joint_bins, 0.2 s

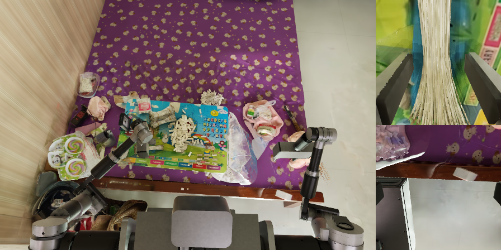R joints 120 -73 -84 -105 17 137 -2, 385 -422 119, -2 0 -100, 1 -100 0, 82. L joints -109 -84 136 -102 -19 110 35, 457 234 24, 0 -1 -100, -100 -9 0, 36. Camera 20 29 1293, 41 0 -91, 2 -100 1

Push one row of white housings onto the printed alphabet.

128 128 128 128 128 128 128 253 126 127 128 124 126 134 126 112
